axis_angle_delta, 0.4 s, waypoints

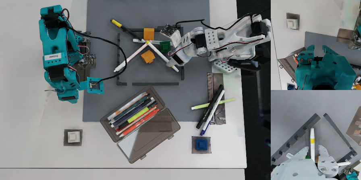R -33 -72 40, -6 37 -93, -76 58 29, 19. L -169 188 113, -16 -1 -99, 97 18 -16, 18. Camera -255 -14 863, 15 5 -99, 6 -100 -4

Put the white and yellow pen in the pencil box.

right position: 0.1 0.3 -1.7; rotation: -0.95 -0.04 -0.30 1.1; gripper: 0.0
left position: 0.0 0.0 0.0; gripper: 1.9
